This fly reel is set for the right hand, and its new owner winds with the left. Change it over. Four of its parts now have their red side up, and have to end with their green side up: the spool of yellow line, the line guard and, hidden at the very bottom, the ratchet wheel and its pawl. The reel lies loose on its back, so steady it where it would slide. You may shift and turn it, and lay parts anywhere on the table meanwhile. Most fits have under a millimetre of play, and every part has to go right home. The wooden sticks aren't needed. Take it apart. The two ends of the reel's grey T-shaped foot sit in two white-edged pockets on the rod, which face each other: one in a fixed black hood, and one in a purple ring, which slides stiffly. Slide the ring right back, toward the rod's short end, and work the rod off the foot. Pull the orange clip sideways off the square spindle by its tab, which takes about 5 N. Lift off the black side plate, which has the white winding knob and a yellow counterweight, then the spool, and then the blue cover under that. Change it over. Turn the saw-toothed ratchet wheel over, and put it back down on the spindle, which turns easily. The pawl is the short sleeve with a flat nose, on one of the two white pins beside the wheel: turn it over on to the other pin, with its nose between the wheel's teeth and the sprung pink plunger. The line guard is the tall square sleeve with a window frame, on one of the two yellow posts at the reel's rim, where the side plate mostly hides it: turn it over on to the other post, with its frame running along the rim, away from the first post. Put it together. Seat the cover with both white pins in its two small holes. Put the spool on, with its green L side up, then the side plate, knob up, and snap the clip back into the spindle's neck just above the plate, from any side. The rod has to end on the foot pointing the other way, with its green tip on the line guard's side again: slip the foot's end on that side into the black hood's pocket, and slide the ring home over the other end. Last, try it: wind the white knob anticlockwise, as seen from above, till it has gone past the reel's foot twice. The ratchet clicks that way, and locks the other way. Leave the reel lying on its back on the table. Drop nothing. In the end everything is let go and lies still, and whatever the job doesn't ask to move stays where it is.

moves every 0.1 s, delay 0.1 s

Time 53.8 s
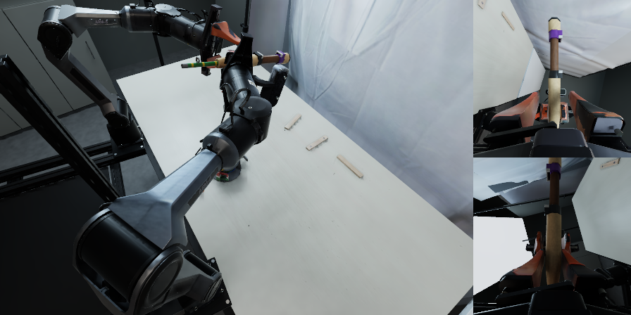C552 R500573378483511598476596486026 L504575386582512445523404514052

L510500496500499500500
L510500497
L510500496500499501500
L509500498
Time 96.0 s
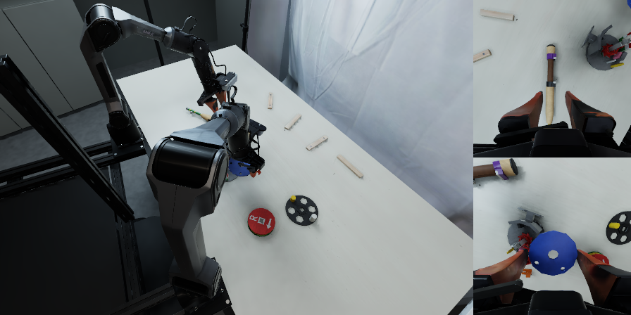C552 R509651357509599508577499437086 L489647420529594484451500413038

R517500473500495500490 L506495469502498503500
R521500466500494500490 L509497461502497503500
R515501476500496500490 L507497473502497502500
R512502475500495500490 L506497473502497500500
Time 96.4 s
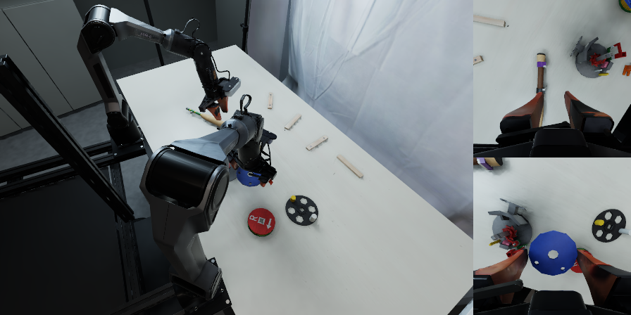C552 R515650348508599508580498441086 L490646410525596485452499412035

R512503470501495500490 L506497469502497500500
R515503463501494500490 L508497461502497499500
R511503473501496500490 L507497473502497498500
R507505473501495500490 L507496473502497497493
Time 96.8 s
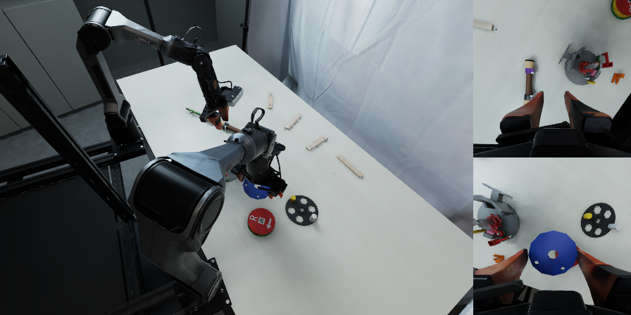C552 R520649337507599509583499444086 L491646398523596487454499411035

R506507469501495499490 L506496469502497497493
R506509462501494499490 L506496461501497496500
R504508473501495499490 L505495472501498496500
R503518482501496500490 L504495472500498496500
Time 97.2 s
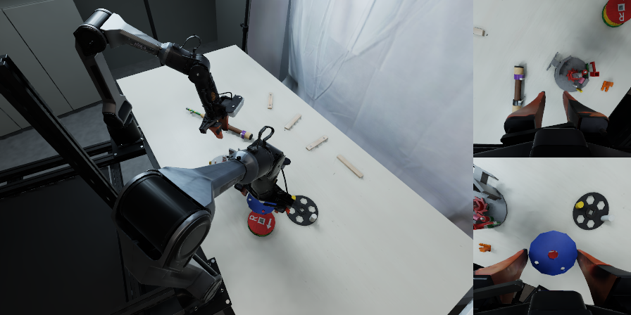C552 R522650326507599510586499449086 L492646387524596489457500410029

R502528486 L502494467500498496500
R502536485501498499490 L501494460500497495500
R501528490 L502494471500498495500
R500527495499499500490 L501496472499498495500
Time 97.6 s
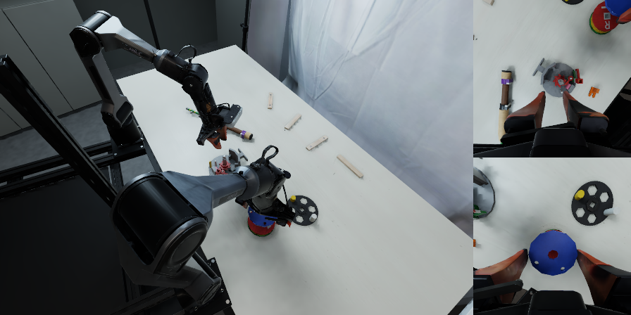C552 R523657321507599512587499451086 L491646376526596489459501409029

R499527498 L500498468498498495500
R498530498499500502490 L498499464498498495500
R497525498 L498500472499499496500
R498516499 L499508483500499497500
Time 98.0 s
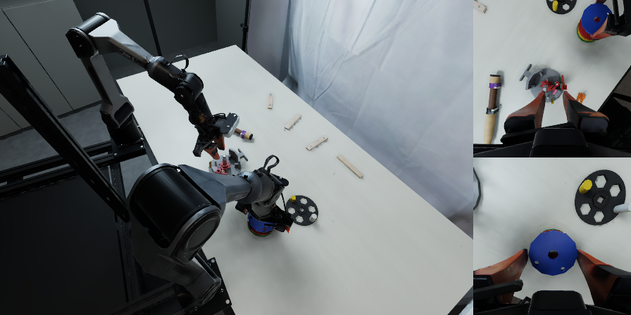C552 R523665320507599512588499452086 L490646365529595488461500408029

R499510499 L501515490
R499507498 L502519494
R499507498 L501519495
R499506498 L501516496500500498500
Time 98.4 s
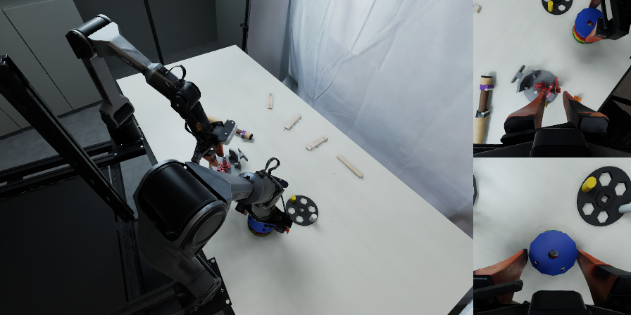C552 R523666321507599512588500452086 L489649362531594488462500408029

R499506498 L501513496
R499505499 L502512496
R499503499500500500490 L502512496
R499502500 L501512497
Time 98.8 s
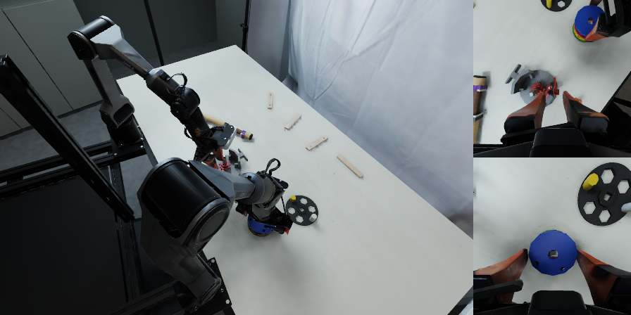C552 R523667320506599511588500452086 L489653361532594487463500407029

L501511498
L501508498
L502506499
L502504499
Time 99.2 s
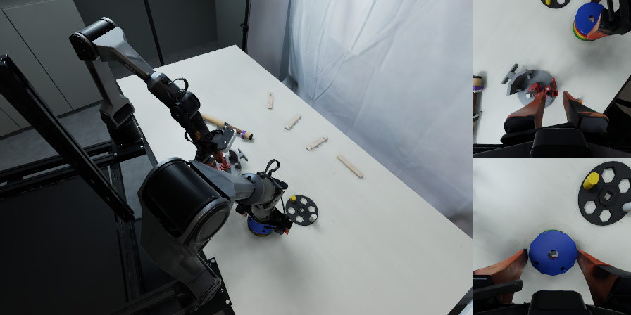C552 R523668320507599512588500452086 L489655360532594487463500407029

L501504500
L501503500
L501503500
L501503500
L501502500
